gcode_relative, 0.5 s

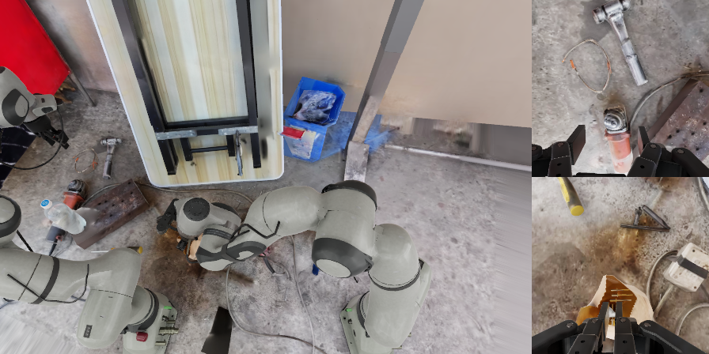R 241 262 141, 13 32 -94, 93 -37 0, 10. L 562 773 274, 0 0 -100, -29 -96 0, 60. Camera -159 -46 1240, 51 2 -86, 1 -100 -1

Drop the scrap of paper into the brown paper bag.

T1 G91 G1 X4.8 Y3.0 Z-3.0 A0.0 B0.0 C0.0 S0.0
T2 G91 G1 X0.0 Y0.0 Z0.0 A0.0 B0.0 C0.0 S60.1
